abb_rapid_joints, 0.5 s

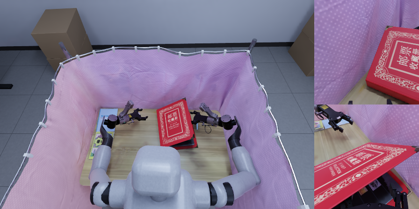R joints 29 48 -27 -76 32 14 56, 528 -203 148, 42 79 -44, 88 -48 -1, 71. L joints -29 24 16 -69 -8 19 -53, 582 127 112, 51 -75 -43, -83 -56 0, 71. Camera -123 -12 1240, 57 3 -82, 1 -100 -3
T_ROB_R: MoveAbsJ [28.5,47.5,-27.4,-76.4,31.5,14.0,56.0], vmax, fine, tool0;
T_ROB_R: g_MoveTo 70.6;
T_ROB_L: MoveAbsJ [-28.6,24.2,16.2,-69.4,-8.3,19.3,-53.5], vmax, fine, tool0;
T_ROB_L: g_MoveTo 70.6;

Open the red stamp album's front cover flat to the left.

T_ROB_R: MoveAbsJ [30.5,42.1,-27.2,-93.4,33.6,30.0,44.4], vmax, fine, tool0;
T_ROB_L: MoveAbsJ [-31.1,26.2,12.9,-81.4,-12.0,30.7,-56.4], vmax, fine, tool0;
